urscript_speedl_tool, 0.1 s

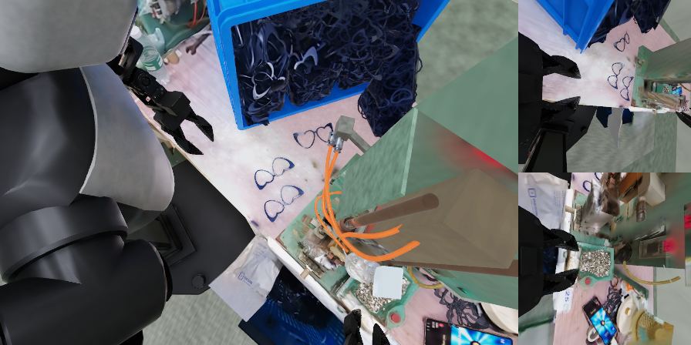R 255 722 -156, 38 80 47, 78 0 -63, 44. L -157 759 298, 51 79 -34, -56 0 -83, 44. Camera 858, 0 96 27, 100 0 0

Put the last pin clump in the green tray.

halt
